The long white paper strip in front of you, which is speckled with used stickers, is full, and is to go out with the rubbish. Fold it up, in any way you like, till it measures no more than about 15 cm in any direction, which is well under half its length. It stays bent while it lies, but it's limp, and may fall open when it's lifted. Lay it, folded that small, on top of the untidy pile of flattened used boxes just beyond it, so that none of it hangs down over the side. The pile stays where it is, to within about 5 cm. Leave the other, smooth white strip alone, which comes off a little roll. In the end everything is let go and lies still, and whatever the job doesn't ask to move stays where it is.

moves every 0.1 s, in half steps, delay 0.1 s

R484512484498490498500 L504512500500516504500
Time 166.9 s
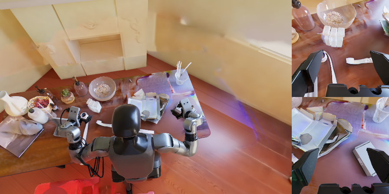C561 R550734361462563568589505546082e561727298 L414735350526559577596494472082e416733289

R465526470498480496500 L508524503499530508500
R450532460499470494491 L512532503499542510494
R446530462499468492491 L514532503499546510494
R446530462499468492490e495496457 L514534503499546510493e488480481
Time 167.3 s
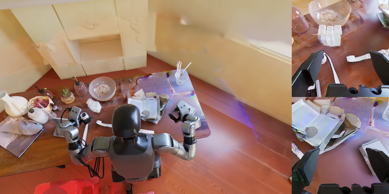C561 R545739356456565562584505554077e559728293 L415739350535560571590497457079e416733288

R446532464499468492494e497492455 L514534503499546512500e482472484
R445532466501468494492 L515530506501546510494
R445530472501466494494 L515528508503546508500
R445534472501468494492 L514532503501546510494
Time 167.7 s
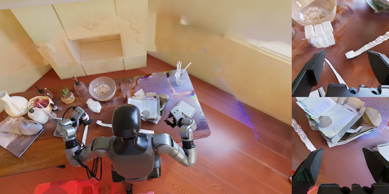C561 R537745349449568552573503568066e558728286 L417746350549564559576502435071e414730286

R446536474499468492494 L512532501499546512500e480472514
R450538477499470492492 L510534501499546512494e478468518
R450538479499470492495 L512532501499546510500
R452538481499470492495 L514532503501544506495
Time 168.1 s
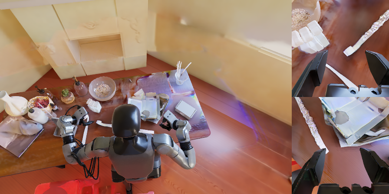C561 R528751345442570542560502580057e557727284 L418752350558569543555505417064e411726289

R452540481499468490500e513488509 L512532501499546510500
R452542483497468492500e514490518 L508536499499546512500e492482541
R452542483497470492500 L506538499497546514500e491480543
R451542485497472494500 L508536497497544510495
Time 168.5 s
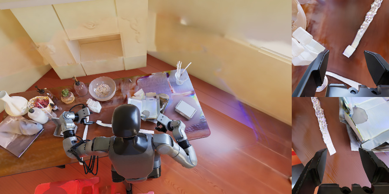C561 R520758342439573530544500590054e559726285 L420758351564572527531507405061e410725296

R454544483497470492500 L510536499499544508495
R469530487498480496500 L505524494497530506500
R473528489498482496495 L503520494497526506500
R473524491498482496495 L504518496497526506500
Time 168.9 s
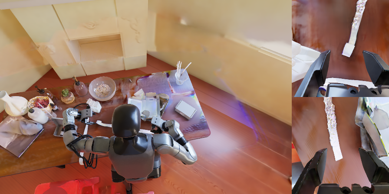C561 R513764340438576520531501595053e559727290 L421763351564576511508507401056e410722304

R471526493499480494500 L504516502501526506500
R481518492498486496500 L502514496500518504500
R485516494498490496500 L502512496500514502495
R486514497500490498500 L504506502500514500495
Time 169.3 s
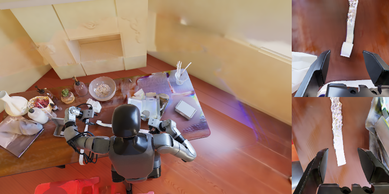C561 R509768339438577513523502597049e559728293 L422766351562578502495506400055e411721310

R486514499500490498500 L504504504502512500500
R488512497500492498500 L500506500500510502500
R486508499502492498500 L500506500500508502500
R486508499502492498500 L501502506502510500500
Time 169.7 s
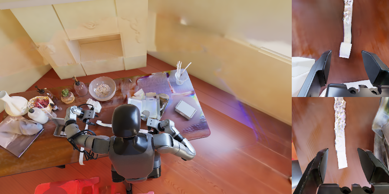C561 R508770338439578509518502598049e558729295 L423768351561579496487505401052e412720313

R486508499502492498500 L502502504502510500500
R488506499502492500500 L502502504502508500500
R490502499
R494498501 L500496504
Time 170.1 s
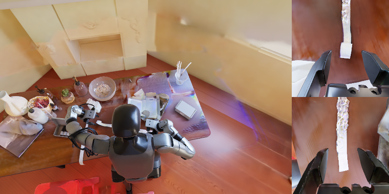C561 R506772338439579507514502599049e558730297 L423769351560579493481505402052e413719316

R494496501 L499494506
R496496502 L499492508
R496496502 L499492510
R496496502 L499494506
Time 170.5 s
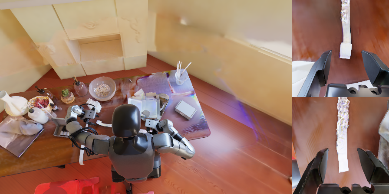C561 R506772338439579507514502599049e558730297 L423769351560579493481506402052e413719317

R496498502 L500496504
hold
hold
hold
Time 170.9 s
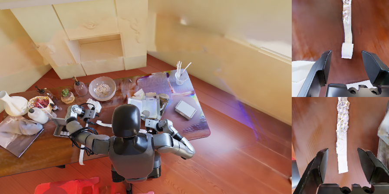C561 R505771338439579507513501599049e558730297 L423769351561579494481506402052e413719317

hold
R492516501 L504518498
R486528500 L508530497500498502500
R488530501 L507534495
R492528499 L503532490
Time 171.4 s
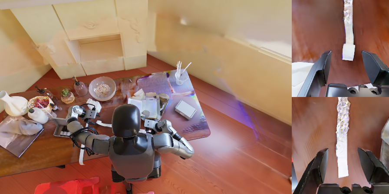C561 R504774338438578507513501599049e557731297 L424771352561579494482507402052e414720318

R494524499 L505530494500500504500
R496524502 L503528494
R498518500 L501522494
R498516500 L501520494
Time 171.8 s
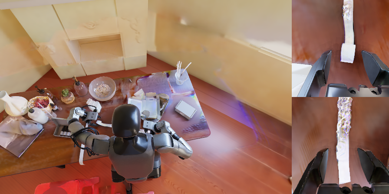C561 R503778338439579507513501599049e555733298 L425775351560580495482507402052e415722318

R500514500 L498518496
R500514500 L500518496
R500514500 L498516496
R500512500500500500487 L496512496498502502485
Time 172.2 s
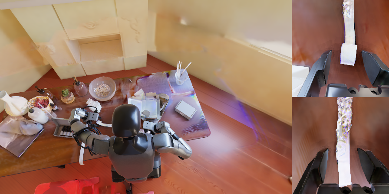C561 R502780338439579507513501599049e555733298 L425778351560580495483507402052e418724320

R500510500500500500487 L498510496498502502485
R502508498498500498460 L498508496498502502460
R504506496496500498463 L498506496498502502462
R506506499496502498477 L500504496498502500476
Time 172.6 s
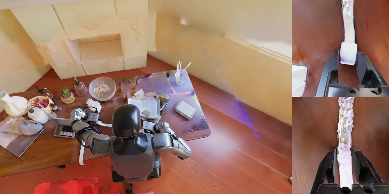C561 R502780338438578507512500599024e555733298 L425779351559580495482507402025e420725322

R506506497496502498478 L500502500500500500477
R506506497496502498478 L500502500500500500477
R506506497496502498478
R504506496
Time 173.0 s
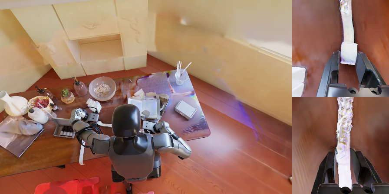C561 R502780338438578508512500599023e555733298 L425779350559581494481506402024e420726322

R504506498
R504506498
R504506496
R504504496
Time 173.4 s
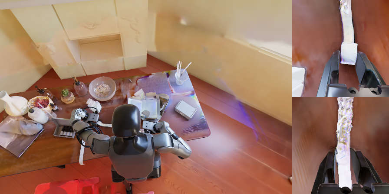C561 R502780339438578507512500599023e555733299 L425779350559581494481506402024e419725321

R502504496
R504506496
R504506496
R504506496
R502504496
R502504496
R504504496
R504506496
R507466495495492489490 L503464486493498507490
R509426493494480481490 L509428471488498517490
R509396487490472477490 L527406459479500524490
R510394485488470477490 L552406463478502522479
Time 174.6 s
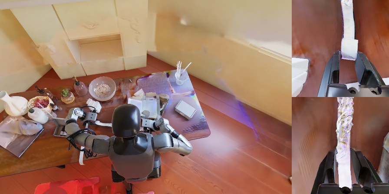C561 R502773340443582503505500600024e556731304 L422771348553585494484503401022e411716313

R510398483488472477490 L555416476478500518479
R504398482490470481490 L552418481480500518479
R525412507491488489490 L555418492487492511490
R545424533494506499490e527438513 L559420498496482502490
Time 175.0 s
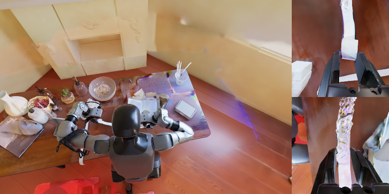C561 R505755339456589491489505599023e558722319 L429756346541590486486491401022e407702307

R555436554499516506490e534444488 L560432506500480496490
R548440559505514511490 L561442513503484494490
R540446561507512511490 L559450516503486494490
R529458545507508507490 L541466508500490496490
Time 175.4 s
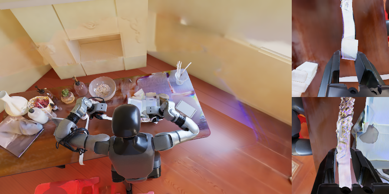C561 R514746347455589492498508600023e562713320 L439744348543590492498492400022e407698308

R531460550507508507490e512462497 L543472511500490496490
R536460556507510507490e510456499 L553472516502488496490
R543456565507512507490 L564470521502486496490
R535470570507508511490 L566476525502484496490
